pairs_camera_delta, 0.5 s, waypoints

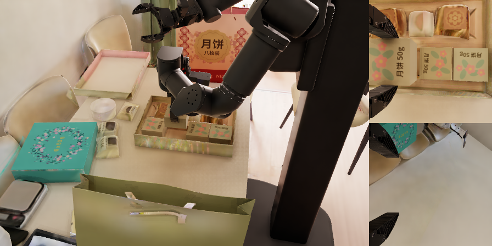R -196 -377 1359, -91 26 -33, -32 -94 14, 105. L -28 -33 1389, 2 76 65, -17 65 -75, 86. Camera 966, 0 -78 -63

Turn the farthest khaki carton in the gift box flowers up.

R: position x=-3 y=-3 z=+2 rotation rx=+0.1 ry=+0.2 rz=+0.3 | L: position x=-3 y=+14 z=+12 rotation rx=-1.5 ry=+0.1 rz=+1.4 grip=-5
